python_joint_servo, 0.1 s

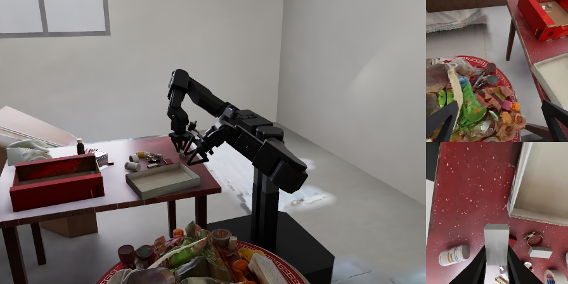R joints -127 40 126 -120 -90 40 62, 413 -168 108, 2 -2 -100, 93 36 1, 23. L joints 94 -72 -66 132 85 50 -69, 511 290 256, 78 -14 -61, -17 -98 0, 99. Torso joints 204. Base. Camera 900 1557 803, -34 -88 -34, -93 36 0
right.servo_j([-2.215, 0.703, 2.204, -2.095, -1.562, 0.701, 1.080])
right.gripper.move(0.023)
left.servo_j([1.640, -1.250, -1.144, 2.311, 1.491, 0.876, -1.211])
left.gripper.move(0.099)
torso.move(0.204)
base.move(0.000, 0.000, 0.000)

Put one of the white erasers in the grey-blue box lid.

right.servo_j([-2.141, 0.651, 2.130, -2.078, -1.629, 0.592, 1.125])
right.gripper.move(0.000)
